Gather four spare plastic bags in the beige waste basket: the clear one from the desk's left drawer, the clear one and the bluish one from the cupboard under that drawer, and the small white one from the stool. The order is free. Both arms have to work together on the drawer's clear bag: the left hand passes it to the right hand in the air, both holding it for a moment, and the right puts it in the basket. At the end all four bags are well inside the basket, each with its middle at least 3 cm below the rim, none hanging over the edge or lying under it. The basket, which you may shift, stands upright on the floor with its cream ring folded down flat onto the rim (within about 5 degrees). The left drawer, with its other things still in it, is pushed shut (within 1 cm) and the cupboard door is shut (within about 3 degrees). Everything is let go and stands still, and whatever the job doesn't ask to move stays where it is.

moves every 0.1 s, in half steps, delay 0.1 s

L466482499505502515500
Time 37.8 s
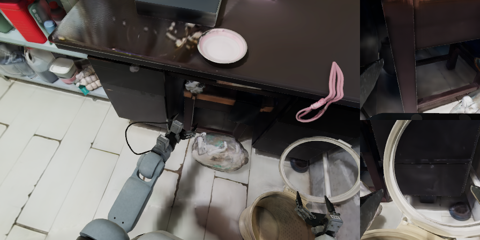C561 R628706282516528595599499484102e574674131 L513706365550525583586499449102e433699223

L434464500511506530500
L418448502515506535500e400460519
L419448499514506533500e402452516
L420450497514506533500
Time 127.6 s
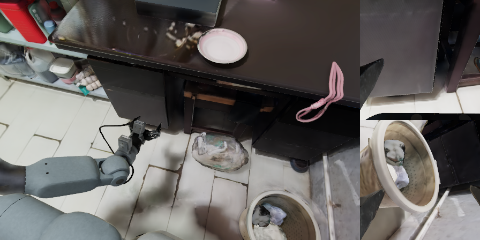C561 R603705206503538592540415534100e579590116 L470701361531537588594500467101e380617271

done
